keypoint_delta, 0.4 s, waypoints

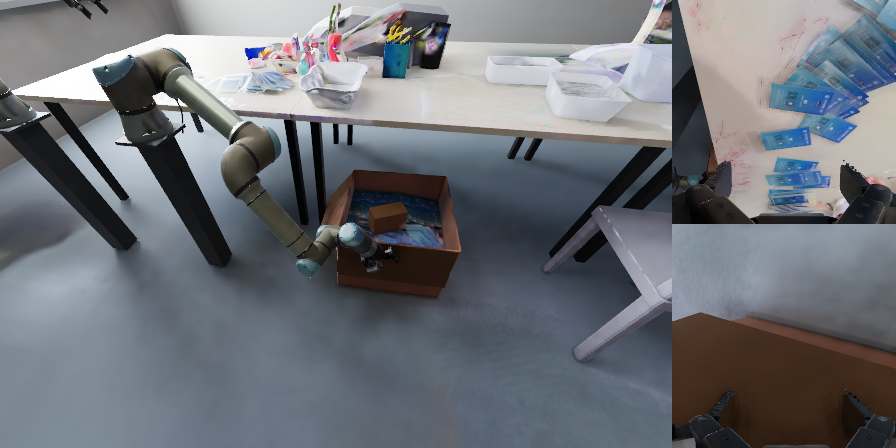R 193 926 661, 52 83 19, -85 52 6, 87. L -969 176 1376, 57 82 -8, 14 0 99, 87. Camera 450, -2 72 69, 100 2 0

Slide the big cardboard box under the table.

R504494508504497499497503499 L500500500499500495500500504
